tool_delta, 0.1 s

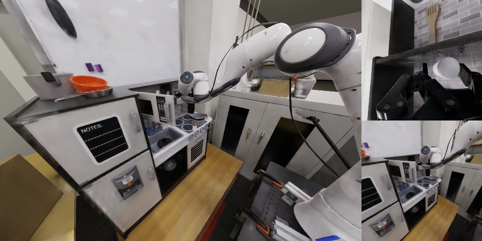R 8 235 861, -6 52 85, -100 -1 -7, 56. Camera 464, -2 48 88, 100 4 0

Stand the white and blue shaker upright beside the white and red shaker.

R497505516500500499500
